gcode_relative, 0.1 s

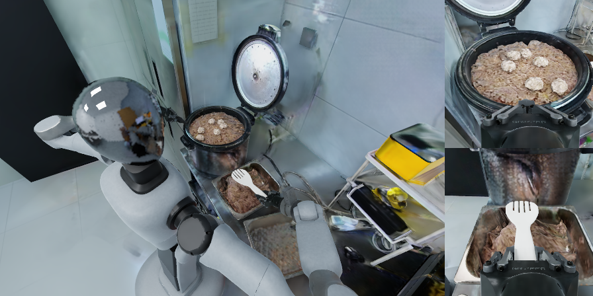R 381 -188 165, 18 77 -61, 97 -25 -3, 34. L 383 345 316, 61 -49 -62, -62 -78 0, 0. Camera -105 -402 1019, 50 47 -73, 68 -73 0

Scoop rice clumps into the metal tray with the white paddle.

T1 G91 G1 X3.0 Y-6.2 Z28.0 A-0.2 B0.2 C0.9 S0.0
